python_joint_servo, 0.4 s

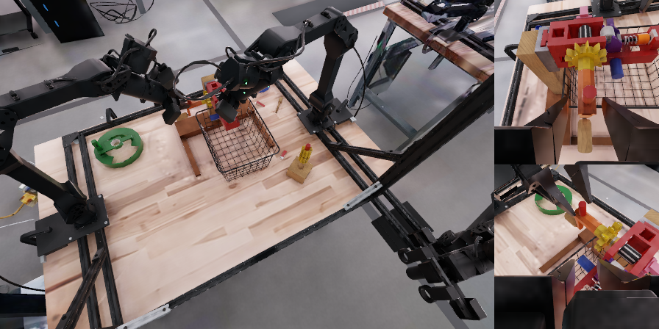R joints 10 94 94 -61 36 45, 33 -59 272, 51 48 -71, 71 -71 2, 20. L joints 19 91 82 -37 10 19, 112 30 243, 6 -70 -71, -99 4 -12, 32. Camera -445 102 774, 44 -23 -87, -46 -89 1
right.servo_j([0.180, 1.646, 1.648, -1.066, 0.632, 0.784])
right.gripper.move(0.020)
left.servo_j([0.327, 1.581, 1.426, -0.639, 0.177, 0.338])
left.gripper.move(0.032)

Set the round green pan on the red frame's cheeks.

right.gripper.move(0.019)
left.servo_j([0.405, 1.550, 1.449, -0.804, 0.137, 0.402])
left.gripper.move(0.062)
